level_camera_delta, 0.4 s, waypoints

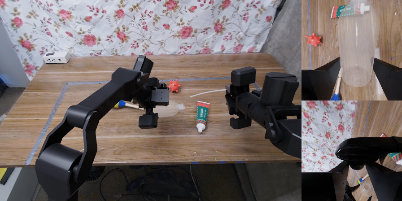R 247 399 416, -18 37 91, 16 92 -35, 28. L 14 513 439, 41 87 28, -6 33 -94, 54. Camera 637, -1 73 69, 100 2 0

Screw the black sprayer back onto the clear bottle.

R487491468515488481472 L500500500500500500489
